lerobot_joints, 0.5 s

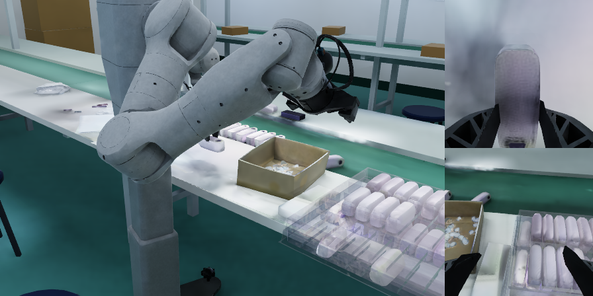R joints -132 -63 168 -130 15 48 83, 252 -403 287, 74 30 -60, 38 -92 1, 82. L joints -25 -51 57 -136 82 -34 -19, 226 98 76, 4 -16 -99, 96 29 -1, 34. Camera -390 -1051 557, 46 81 -36, 87 -50 0
{"right_j1.pos": -131.8, "right_j2.pos": -63.1, "right_j3.pos": 167.7, "right_j4.pos": -129.6, "right_j5.pos": 15.1, "right_j6.pos": 48.3, "right_j7.pos": 82.6, "right_grip.pos": 100, "left_j1.pos": -24.6, "left_j2.pos": -51.2, "left_j3.pos": 57.4, "left_j4.pos": -136.1, "left_j5.pos": 81.7, "left_j6.pos": -34.4, "left_j7.pos": -18.8, "left_grip.pos": 41}

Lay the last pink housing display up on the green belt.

{"right_j1.pos": -131.8, "right_j2.pos": -63.1, "right_j3.pos": 167.7, "right_j4.pos": -129.6, "right_j5.pos": 15.1, "right_j6.pos": 48.3, "right_j7.pos": 82.6, "right_grip.pos": 100, "left_j1.pos": -41.5, "left_j2.pos": -22.9, "left_j3.pos": 75.2, "left_j4.pos": -128.7, "left_j5.pos": 84.4, "left_j6.pos": -41.1, "left_j7.pos": -12.7, "left_grip.pos": 28}
